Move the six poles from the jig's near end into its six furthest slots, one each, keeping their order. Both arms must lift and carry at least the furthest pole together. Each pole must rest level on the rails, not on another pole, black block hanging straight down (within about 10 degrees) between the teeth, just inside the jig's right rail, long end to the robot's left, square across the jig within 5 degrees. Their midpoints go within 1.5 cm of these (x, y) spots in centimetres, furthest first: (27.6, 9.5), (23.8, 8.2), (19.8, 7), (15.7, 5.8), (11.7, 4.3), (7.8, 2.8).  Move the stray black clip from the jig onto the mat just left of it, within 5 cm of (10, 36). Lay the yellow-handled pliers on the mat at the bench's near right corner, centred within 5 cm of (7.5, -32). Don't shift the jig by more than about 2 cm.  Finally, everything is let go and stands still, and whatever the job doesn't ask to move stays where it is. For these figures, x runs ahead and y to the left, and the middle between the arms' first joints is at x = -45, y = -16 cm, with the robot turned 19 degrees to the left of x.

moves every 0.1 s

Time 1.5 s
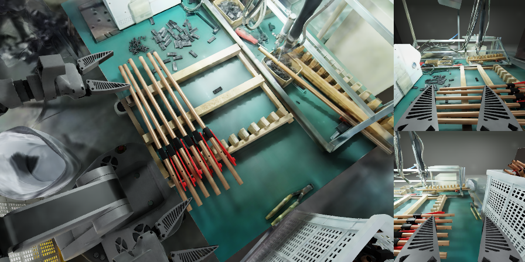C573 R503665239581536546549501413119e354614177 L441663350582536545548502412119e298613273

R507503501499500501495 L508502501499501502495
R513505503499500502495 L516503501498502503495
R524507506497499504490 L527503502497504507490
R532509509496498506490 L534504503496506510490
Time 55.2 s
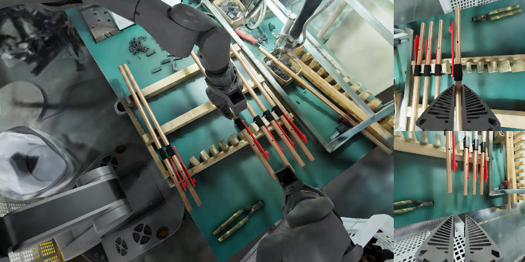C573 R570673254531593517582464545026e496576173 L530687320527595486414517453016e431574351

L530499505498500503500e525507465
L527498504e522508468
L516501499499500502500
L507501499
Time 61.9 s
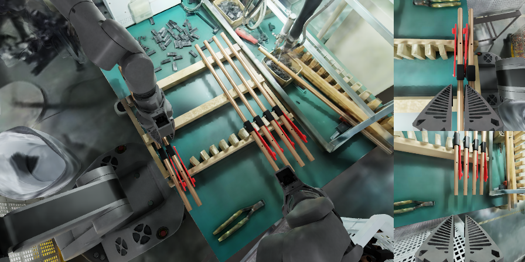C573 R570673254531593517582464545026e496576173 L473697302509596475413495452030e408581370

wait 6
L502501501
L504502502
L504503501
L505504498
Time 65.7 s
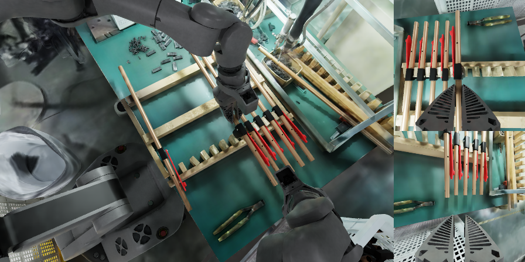C573 R570673254531593517582464545026e496576173 L530687316515597480412504452015e439574341

L501500502
L501500502
L501501503
L501500502
hold
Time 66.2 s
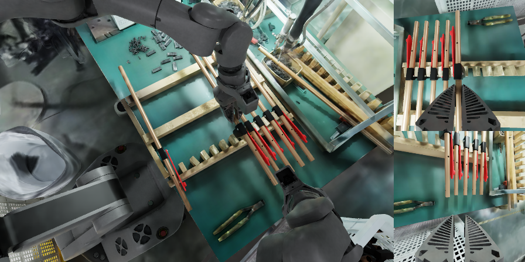C573 R570673254531593517582464545026e496576173 L530687317515597480412504452015e438575342

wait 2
L500500501501500492500
L500500502503501485500
L494501505503501484500
L494501505502501485500
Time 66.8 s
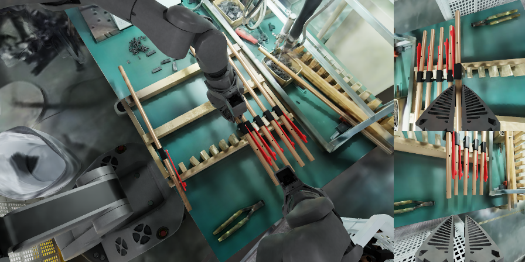C573 R570673254531593517582464545026e496576173 L532686317534592483414524455015e429576354

L494502504501500492500
L495503503
hold
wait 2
L499503501
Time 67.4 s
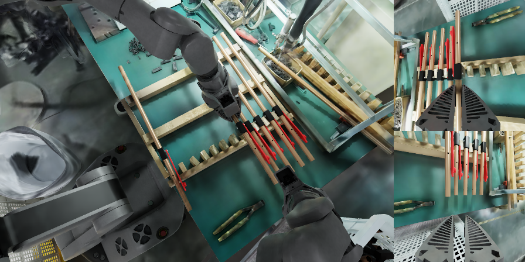C573 R570673254531593517582464545026e496576173 L530687318538591484415528456015e425578358

L499506500499499501500
L499513499
L500517498
L500521497
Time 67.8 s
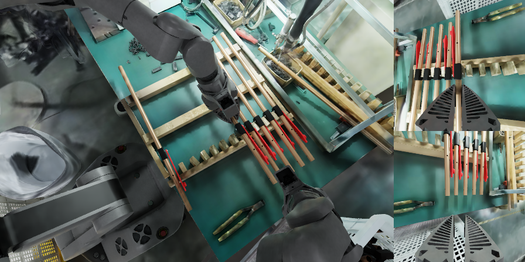C573 R570673254531593517582464545026e496576173 L530692318537591484415527454015e426580358

L500522499
L500519499
L500514499
L501509499
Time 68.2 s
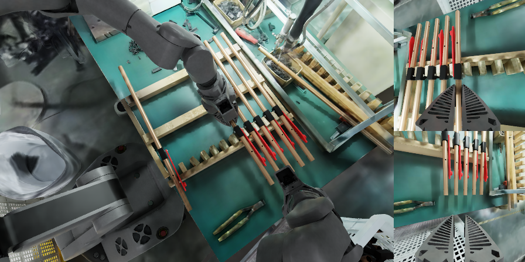C573 R570673254531593517582464545026e496576173 L530698318537591483415526454015e427584357

L501506500
L501503500500501499519
L501501500500501499519
L501500500500500500513
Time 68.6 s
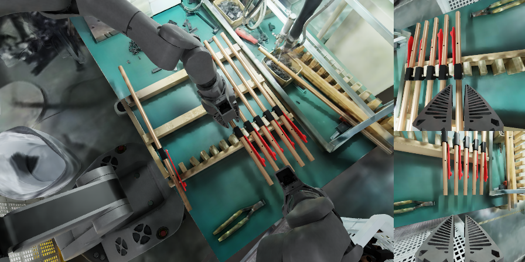C573 R570673254531593517582464545026e496576173 L530699318538591483415527455032e427585357

hold
hold
hold
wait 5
L497493502
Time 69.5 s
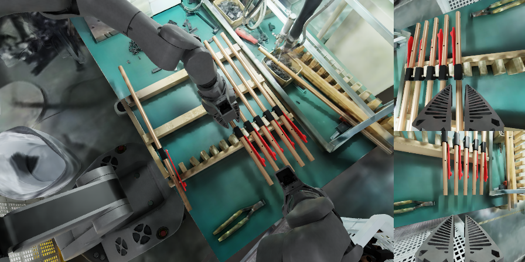C573 R570673254531593517582464545026e496576173 L530699318537591483415527455033e426584357

L494486503
L483478502
L473474499
L459481493499500502500
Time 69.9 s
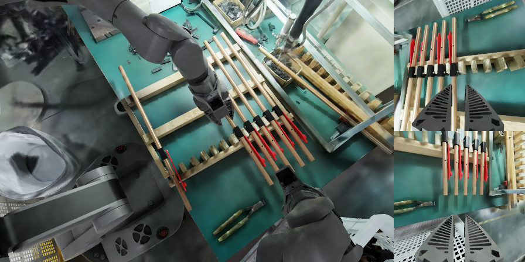C573 R570673254531593517582464545026e496576173 L522692317537591483415526455033e421580362

L448490487499500505500
L440496483499500506500
L439496482499500507500e475505515
L437497482498500508500e476507513
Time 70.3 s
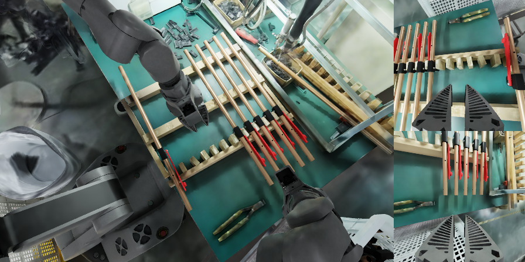C573 R570673254531593517582464545026e496576173 L499689310529594481413518455033e411579368

L433502481498499509500
L436502482498499507500
L438503483499500507500
L448506486499500506500
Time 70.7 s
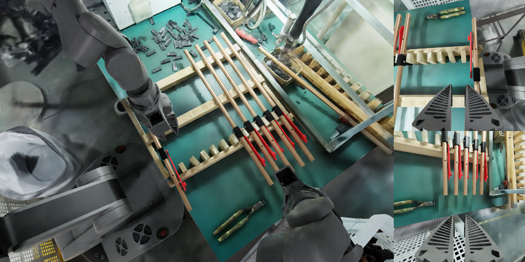C573 R570673254531593517582464545026e496576173 L477689304520596479412509454033e404582372

L459507489499500504500
L472506493e491496503
L480504496e496490502
L497497499
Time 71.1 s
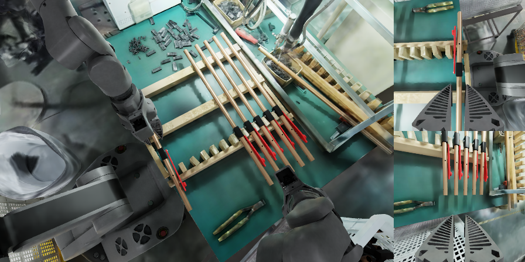C573 R570673254531593517582464545026e496576173 L464691301516596479412505454033e401582373

L501498499
L500499498
L500499498
L500499498
L500499498
L500499498
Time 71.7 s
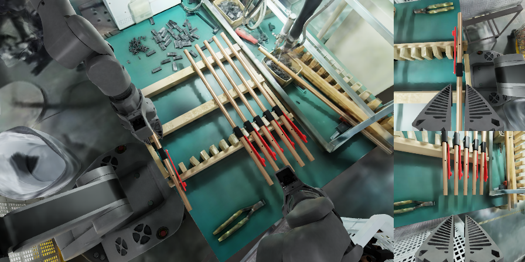C573 R570673254531593517582464545026e496576173 L464691301517596479412505454033e400581373

hold
hold
hold
L502507497500501501500
L503515494
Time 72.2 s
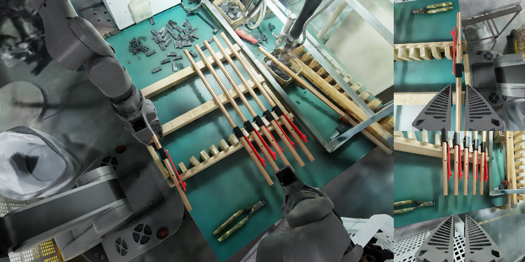C573 R570673254531593517582464545026e496576173 L465692300516596479411504454033e401581373

L504516495
L503515496e510497496
L502511498e509492497
L507503500
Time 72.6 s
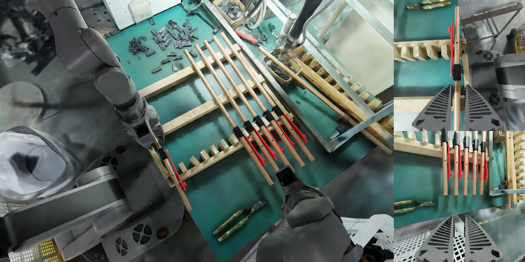C573 R570673254531593517582464545026e496576173 L465698298515596478411504455033e405582372

L505504501
L503506500
L503504501500500500495e505494498
L502503501500500500495e504493498
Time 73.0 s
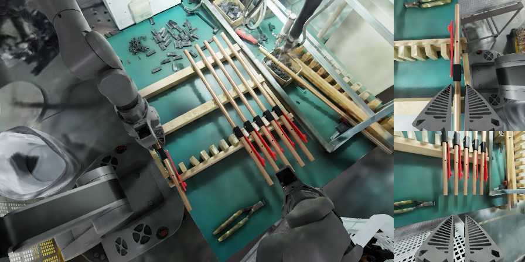C573 R570673254531593517582464545026e496576173 L465700298515596478411504455030e406581371

L505498502500499500491
L502499501500500500491
L501500501500500500491
L500501501500500500491
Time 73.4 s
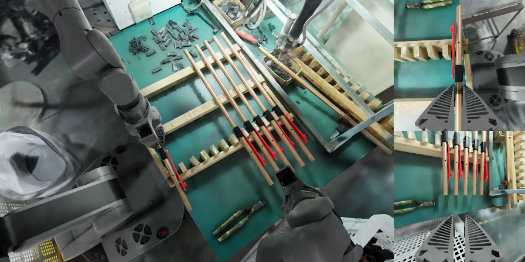C573 R570673254531593517582464545026e496576173 L466699298515596478411503454017e406580371

L500500501500500500492
L501500501500500500493
L501500500500500500495
L501500500500500500495
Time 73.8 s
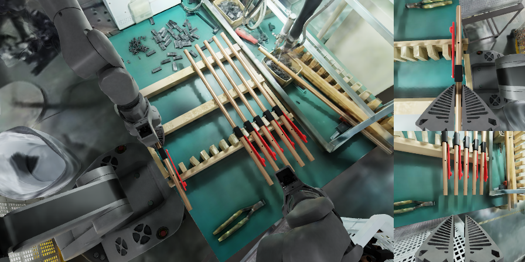C573 R570673254531593517582464545026e496576173 L466699298515596478411503454015e406579371

L500491500501500500506
L500482500
L507471503
L515464505
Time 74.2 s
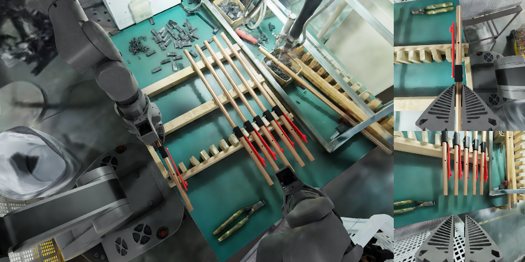C573 R570673254531593517582464545026e496576173 L468691298515596478411504454015e407575370

L537474511e515470490
L554488515501499499500e526477483
L571493517501499497500
L571497515
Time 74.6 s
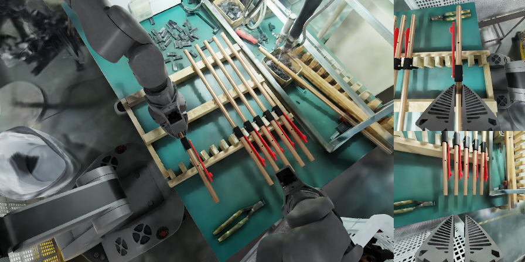C573 R570673254531593517582464545026e496576173 L489687305516597479412505453015e416568364

L569499515501499499500
L569499514
L558500511
L548500508501499499500e526509474
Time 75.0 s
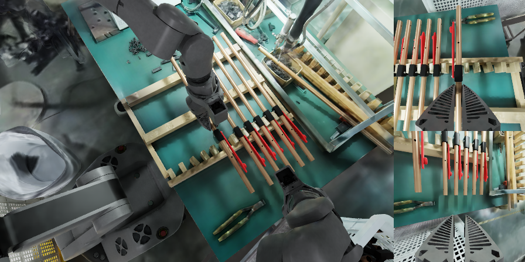C573 R570673254531593517582464545026e496576173 L514686311518597481412506452015e429568353

L532500504e517510482
L517503500
L507502499
L503501498
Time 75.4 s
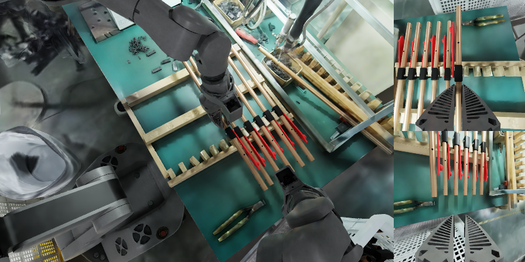C573 R570673254531593517582464545026e496576173 L521687312518597481413507451015e433570349

L500501499
L499501499
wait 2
L500504500500501499500
L500507500
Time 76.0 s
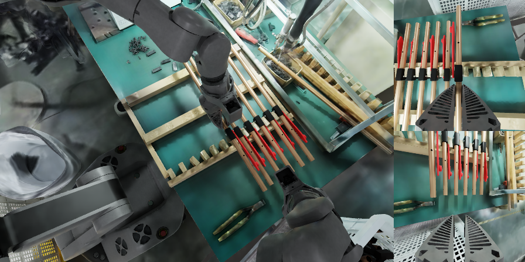C573 R570673254531593517582464545026e496576173 L521687311518596481412507452015e433570349

L500512501
L500516500
L500521501
L500523500
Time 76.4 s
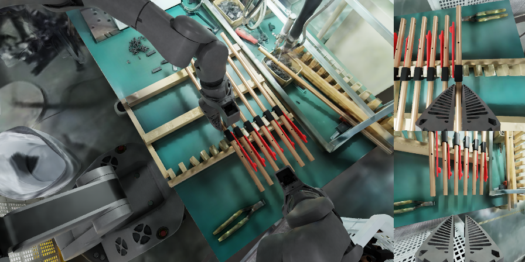C573 R570673254531593517582464545026e496576173 L521694312518596481412507452015e434574349

L500520499
L501515499
L501509499
L501506500
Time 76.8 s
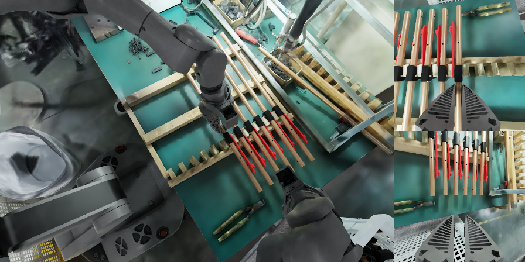C573 R570673254531593517582464545026e496576173 L521699311518596481412507452015e434577348

L501503500500500499519
L501502501500500499519e498504503
L500500500500500499512
hold
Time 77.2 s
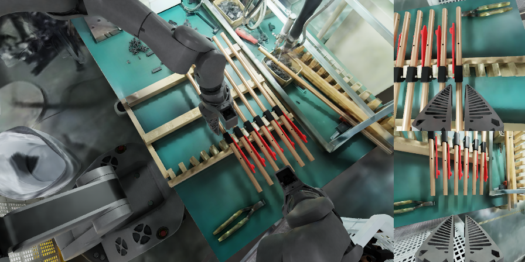C573 R570673254531593517582464545026e496576173 L521700311519596481412508453032e434578349

hold
hold
hold
hold
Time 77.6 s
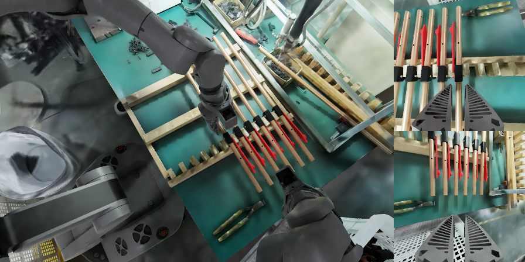C573 R570673254531593517582464545026e496576173 L521700312519596481412508453032e434578349

hold
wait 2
L499493501
L497485503
L492467505
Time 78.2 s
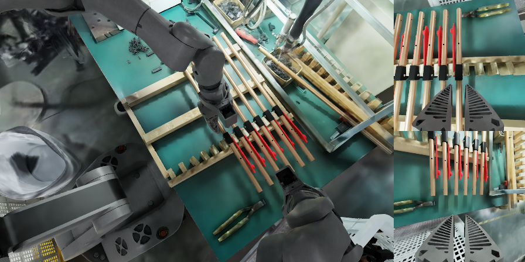C573 R570673254531593517582464545026e496576173 L520696312519596481412508453032e432576351

L486454507
L479446507
L472445505
L474453504
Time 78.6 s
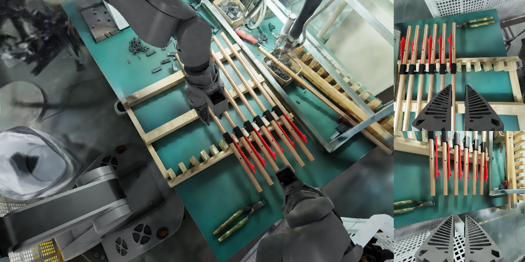C573 R570673254531593517582464545026e496576173 L512679313519596481412508453032e425565357

L479462504e478485514
L485475502e486492509
L489486503
L495493501
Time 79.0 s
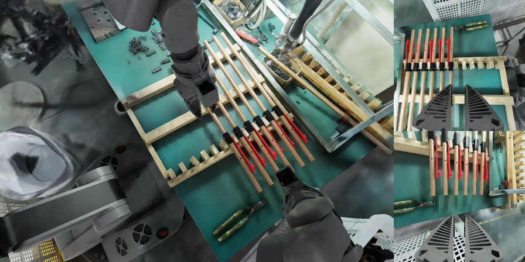C573 R570673254531593517582464545026e496576173 L506668315520596481413509452032e418561361

L498497500
L498499499
L498499499
L499499498
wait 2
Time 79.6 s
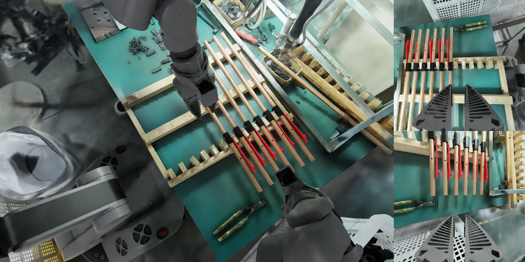C573 R570673254531593517582464545026e496576173 L506667314520596481412509452032e418560361

hold
hold
hold
hold
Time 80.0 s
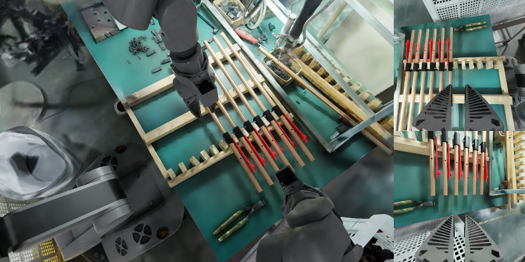C573 R570673254531593517582464545026e496576173 L506667314520596481412508452032e418560361

hold
hold
hold
hold
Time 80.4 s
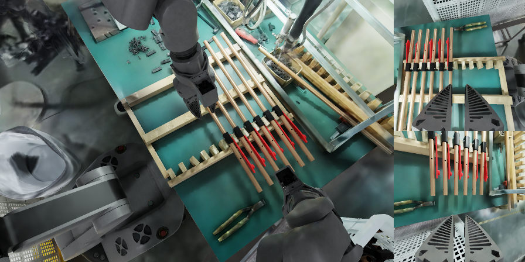C573 R570673254531593517582464545026e496576173 L506667314520596481412508452032e418560361

hold
hold
hold
hold
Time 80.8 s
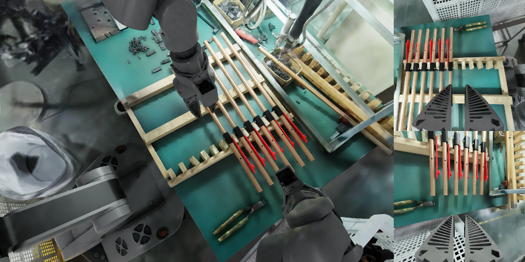C573 R570673254531593517582464545026e496576173 L506667314520596481412508452032e418560361

done
